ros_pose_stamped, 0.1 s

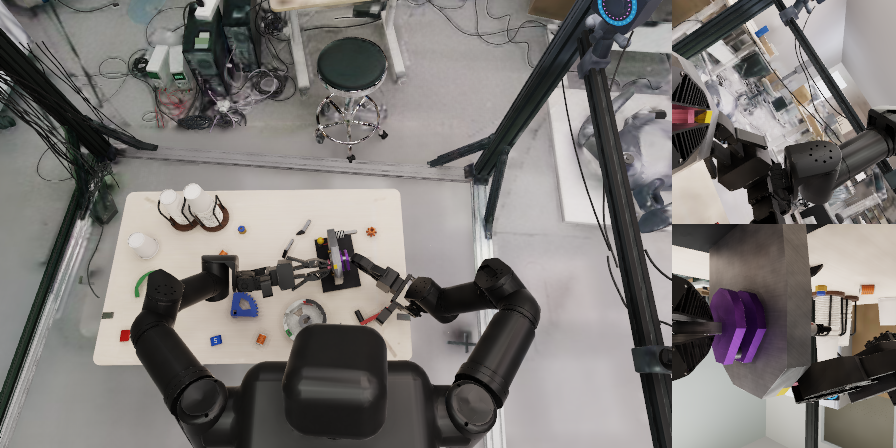R 418 -60 90, 58 81 0, 0 0 100, 10. L 375 32 142, 17 -98 -2, -84 -14 -52, 10. Camera 48 -5 1288, 38 0 -93, 0 -100 -1
right_pose: {position: {x: 0.4180, y: -0.0601, z: 0.0896}, orientation: {x: 0.215, y: 0.674, z: 0.672, w: 0.219}}
right_gripper: {position: 0.0102}
left_pose: {position: {x: 0.3752, y: 0.0322, z: 0.1424}, orientation: {x: 0.402, y: -0.590, z: 0.638, w: 0.288}}
left_gripper: {position: 0.0103}

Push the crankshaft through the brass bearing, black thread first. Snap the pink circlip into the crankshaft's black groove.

right_gripper: {position: 0.0000}
left_pose: {position: {x: 0.3779, y: 0.0293, z: 0.1355}, orientation: {x: 0.400, y: -0.587, z: 0.641, w: 0.291}}
left_gripper: {position: 0.0000}
